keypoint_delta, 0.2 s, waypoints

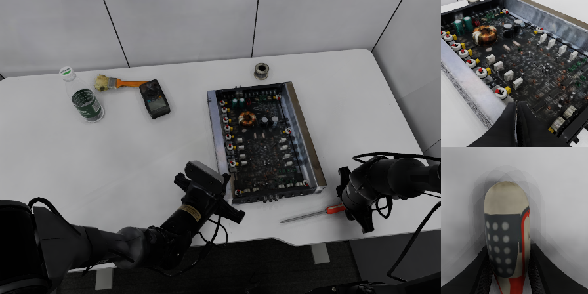R 310 686 221, 19 98 8, 20 4 -98, 27. L 8 613 256, 48 46 75, 84 0 -54, 0. Camera 700, 0 87 49, 100 0 0

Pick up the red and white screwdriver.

R500501501506501471495498523
